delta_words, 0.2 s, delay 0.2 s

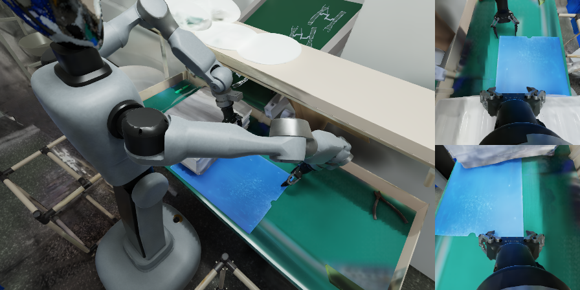R 333 901 593, -37 91 17, 63 11 77, 102. L 95 797 763, 27 94 -22, -63 0 -78, 102. Camera 912, 1 75 67, 100 -1 0

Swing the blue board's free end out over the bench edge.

R left 7 down 8 near 6 tipaway 0 L right 0 tipaway 0
